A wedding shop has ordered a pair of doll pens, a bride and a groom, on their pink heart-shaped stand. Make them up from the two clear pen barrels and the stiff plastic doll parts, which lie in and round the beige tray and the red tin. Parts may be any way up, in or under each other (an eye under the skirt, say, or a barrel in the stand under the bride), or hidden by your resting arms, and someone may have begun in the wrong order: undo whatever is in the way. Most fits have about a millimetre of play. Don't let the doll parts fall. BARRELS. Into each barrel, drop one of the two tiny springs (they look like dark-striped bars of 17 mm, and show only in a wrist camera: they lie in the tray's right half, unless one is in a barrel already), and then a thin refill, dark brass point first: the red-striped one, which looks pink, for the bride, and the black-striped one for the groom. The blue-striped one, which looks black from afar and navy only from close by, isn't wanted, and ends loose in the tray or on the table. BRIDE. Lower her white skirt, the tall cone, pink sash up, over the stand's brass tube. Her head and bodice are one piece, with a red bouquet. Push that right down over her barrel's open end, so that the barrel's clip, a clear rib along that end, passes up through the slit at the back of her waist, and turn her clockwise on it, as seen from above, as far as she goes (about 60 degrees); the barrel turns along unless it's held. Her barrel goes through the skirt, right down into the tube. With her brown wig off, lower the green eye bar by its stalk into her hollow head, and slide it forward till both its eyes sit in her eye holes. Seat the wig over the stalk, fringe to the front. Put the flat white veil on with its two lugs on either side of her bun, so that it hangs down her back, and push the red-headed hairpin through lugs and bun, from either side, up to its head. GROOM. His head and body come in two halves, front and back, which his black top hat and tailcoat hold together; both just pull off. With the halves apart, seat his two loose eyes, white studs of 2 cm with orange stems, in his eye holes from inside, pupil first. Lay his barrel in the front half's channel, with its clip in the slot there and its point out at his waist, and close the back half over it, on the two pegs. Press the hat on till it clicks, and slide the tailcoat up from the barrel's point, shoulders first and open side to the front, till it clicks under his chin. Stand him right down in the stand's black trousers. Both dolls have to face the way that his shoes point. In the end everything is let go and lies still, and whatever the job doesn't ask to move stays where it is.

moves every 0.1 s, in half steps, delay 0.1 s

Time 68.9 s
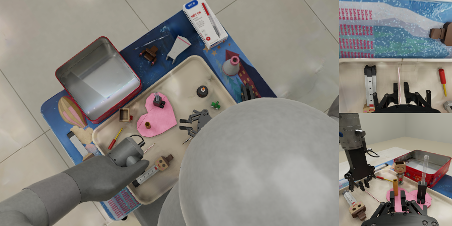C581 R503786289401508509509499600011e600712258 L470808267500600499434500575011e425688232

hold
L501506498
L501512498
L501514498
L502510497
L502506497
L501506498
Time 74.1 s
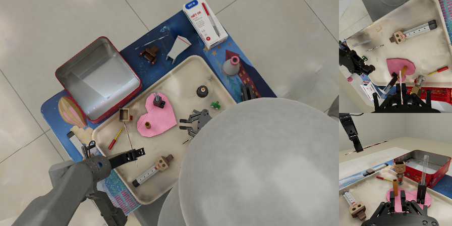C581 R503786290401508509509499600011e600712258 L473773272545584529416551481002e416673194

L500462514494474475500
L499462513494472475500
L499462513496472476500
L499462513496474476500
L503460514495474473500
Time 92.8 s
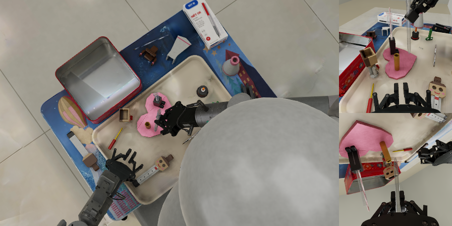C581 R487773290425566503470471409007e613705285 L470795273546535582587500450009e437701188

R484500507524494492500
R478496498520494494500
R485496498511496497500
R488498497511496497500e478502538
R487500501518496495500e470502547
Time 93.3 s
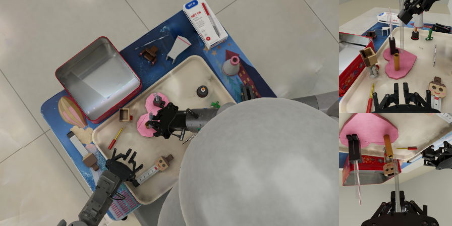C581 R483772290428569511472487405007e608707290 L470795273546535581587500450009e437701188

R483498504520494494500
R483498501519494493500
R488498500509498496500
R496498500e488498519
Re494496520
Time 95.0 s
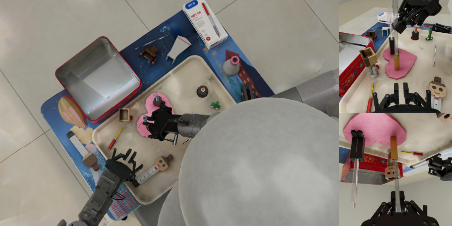C581 R480777291431571517475500403007e599707303 L470795273546535581587500450009e437701188

R499536497e477496526
R499532497e473494532
R499522502
R499518502
R498516499
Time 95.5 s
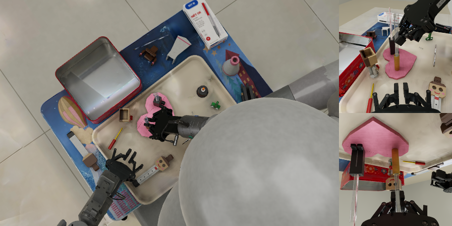C581 R480784291432571517475500403007e595706307 L470795273546535581587500450009e437701188

R498514499e482496517
R499514497e480494521
R498512499
R498510499
R497510498
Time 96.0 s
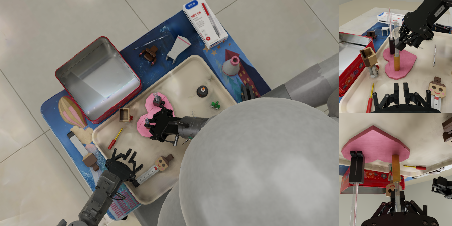C581 R480788291432571517475500403007e592706309 L470795273546535581587500450009e437701188

R498506499e489498510
Re491496511
hold
hold
hold
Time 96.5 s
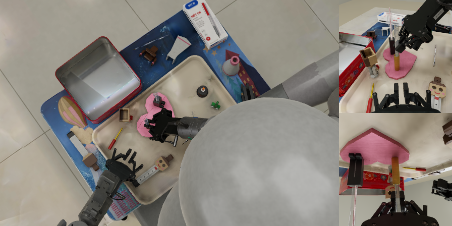C581 R480789290431571517476500403007e591706310 L470795273546535581587500450009e437701188

R498500499500500500514
R498500499500500500514
R500500500500500500510
hold
hold
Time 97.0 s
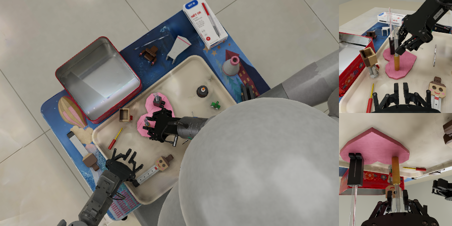C581 R480789291431571517476500403019e591706310 L470795273546535581587500450009e437701188

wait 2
R512488496
R526474493
R534470491
R535468489
R523482493e512484515
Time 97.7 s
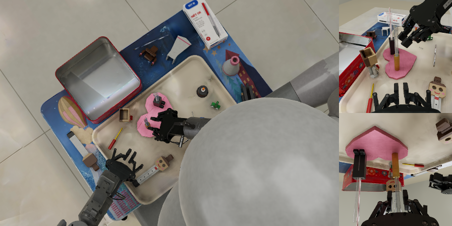C581 R484784289431571517475500403019e595704311 L470795273546535581587500450009e437701188

R509496496e499492513
hold
hold
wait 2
R513508506491510492495
R524516510482522484495
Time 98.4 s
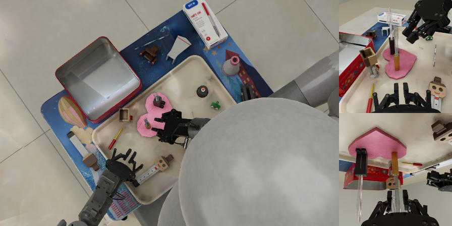C581 R487783289433572517474499403019e596702313 L470795273546535581587500450009e437701188

R528516513478526482493
R525514509477526483500
R524514510479524485500
R527516510480524483500
R526516511480526483500
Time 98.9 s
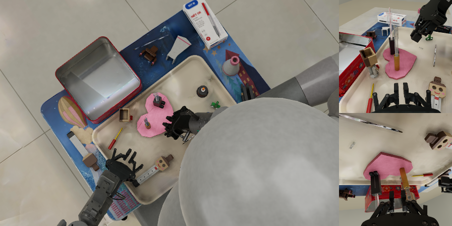C581 R495788292449585515452487413012e598703311 L470795273546535581587500450009e437701188

R522514509480526483500
R524516510483528482500
R526516511483528482500
R527518510485528483500
R525518513488530481500
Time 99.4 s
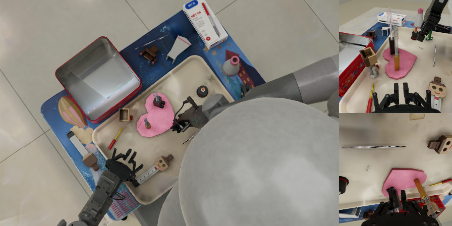C581 R502792294468594510429483432012e597705308 L470795273546535581587500450009e437701188

R525518509488530481500
R522516509488530481500
R515510507493518489500
R508508505495516492500
R517512506493520489500
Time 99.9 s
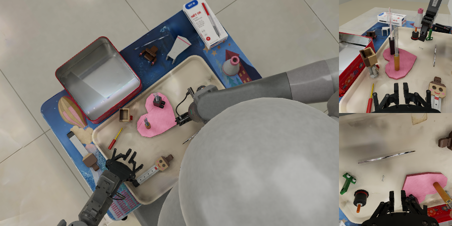C581 R509796297485599507413490451012e594707306 L470795273546535581587500450009e437701188

R516510505493518489500
R507506504497510493500
R506506501497510493500
R511508502495512492500e488498511
R510508504495512492500e488496516
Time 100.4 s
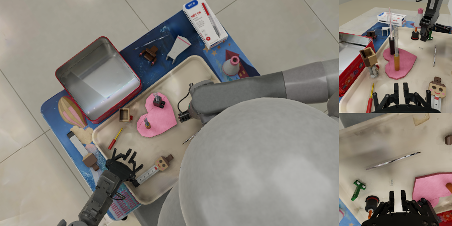C581 R512798297494600503407495463012e593709304 L470795273546535581587500450009e437701188

R510508511496512491500
R510506506495512492500
R502502504499506497500
Re496498507
Re496498507
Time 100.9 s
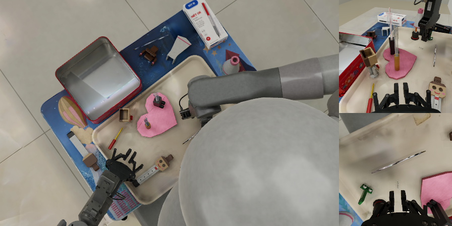C581 R514799298500600501404500471012e591708306 L470795273546535581587500450009e437701188

hold
hold
hold
R500514500
R500526500
R498526496
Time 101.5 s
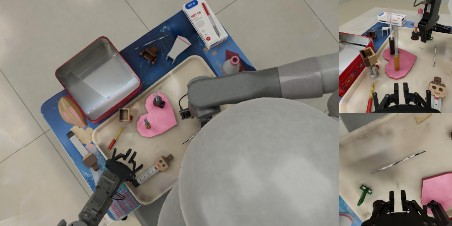C581 R514801299499600501404500471012e590708307 L470795273546535581587500450009e437701188

R498514496
R498512496e490494515
R498514496e488494519
R500514504
R500514500
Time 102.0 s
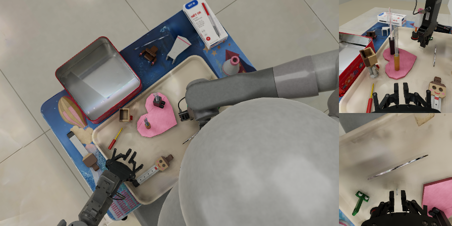C581 R514805298499600501404500471012e588708308 L470795273546535581587500450009e437701188

R499514497
R497512498
R497506498e492496509
R498502496e494496510
hold
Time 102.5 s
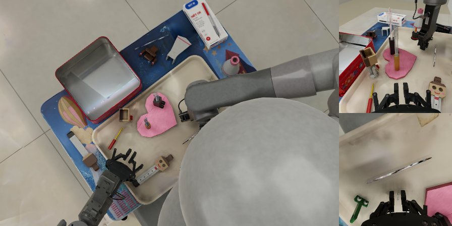C581 R514808298500600501404500471012e587708309 L470795273546535581587500450009e437701188

hold
hold
R500506500
R500512500
R498512499
R497508498
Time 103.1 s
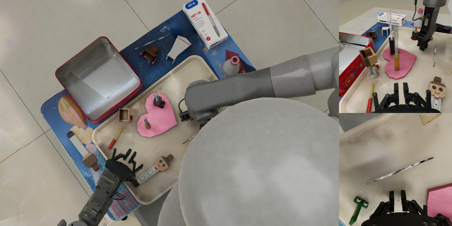C581 R514809299500600501404500471012e586708309 L470795273546535581587500450009e437701188

R497504498
R498504496e493494512
R498506496e492494514
R499504502
R502502504
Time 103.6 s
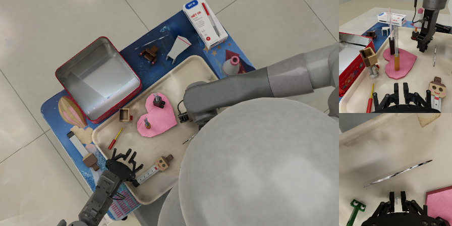C581 R514811298499600501404499471011e585708310 L470795273546535581587500450009e437701188

R502502504
R502502504
R503502502
R503502502
R503502502
R503502502
R503502502
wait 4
R503502502
R503504502
R503504502500500500496
R503504502
R503504502
R503502502
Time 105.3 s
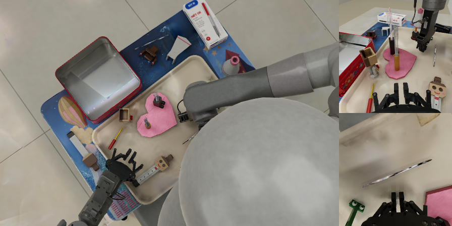C581 R513811298499600501404499471005e584708310 L470795273546535581587500450009e437701188

R504502500499500497495
R504502500499500497495
hold
hold
hold
R501500498500500500508
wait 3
R499472497498504503500
R498442496496506507500
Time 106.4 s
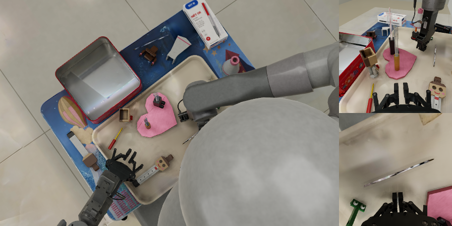C581 R514810299500600501404500471002e586707311 L470795273546535581587500450009e437701188

R489440495492516516500
R485452493488526523500
R491458492486528526500
R490458494486528526500
R493458493487528525500e555472499
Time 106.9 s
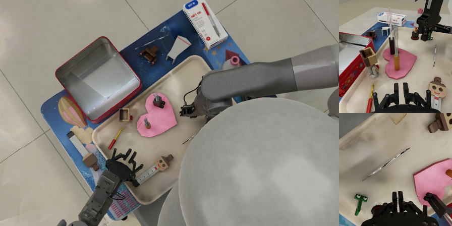C581 R512798298482598494402481491002e598702312 L470795273546535581587500450009e437701188

R490458494487528525500
R492458495487526525500
R490456494484526525500
R491458492481526523500
R492458495481524523500
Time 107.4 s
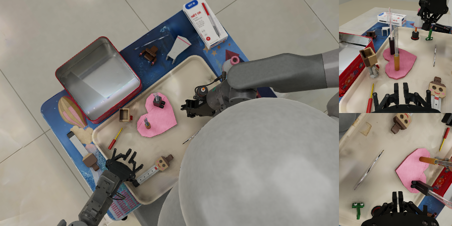C581 R510788297458590489410461519002e611695310 L470795273546535581587500450009e437701188

R492458495479522522500
R493458493476522523500
R492456495476522523500
R494458494477522521500
R490460494476522523500
